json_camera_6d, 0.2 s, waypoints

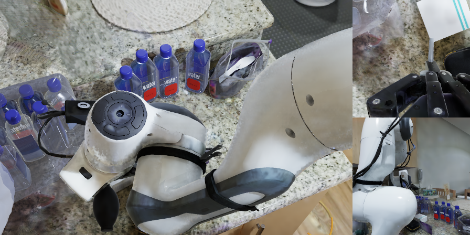R -146 123 824, -22 37 90, 97 0 24, 2. Camera 929, 0 -55 -84
{"arm": {"position": [-0.146, 0.123, 0.824], "rotation": [-0.092, -0.928, 0.360, 0.972, -0.004, 0.236], "gripper": 0.002}}

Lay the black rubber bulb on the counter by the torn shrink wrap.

{"arm": {"position": [-0.191, 0.146, 0.836], "rotation": [-0.086, -0.930, 0.357, 0.975, -0.004, 0.224], "gripper": 0.000}}
